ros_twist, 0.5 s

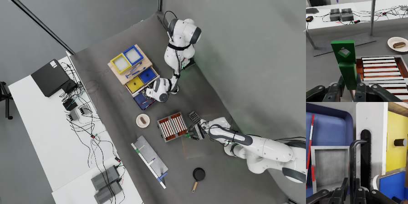R 420 -379 159, 8 -53 -84, 12 -83 54, 15. L 345 155 220, 79 -9 -60, -14 -99 -3, 20. Camera 563 -58 1479, -8 -15 -99, -86 50 0

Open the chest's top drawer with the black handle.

right_twist: {linear: {x: -0.005, y: 0.036, z: -0.001}, angular: {x: 0.00, y: 0.00, z: 0.00}}
right_gripper: {position: 0.000}
left_twist: {linear: {x: 0.000, y: 0.000, z: -0.001}, angular: {x: 0.00, y: 0.00, z: 0.00}}
left_gripper: {position: 0.000}
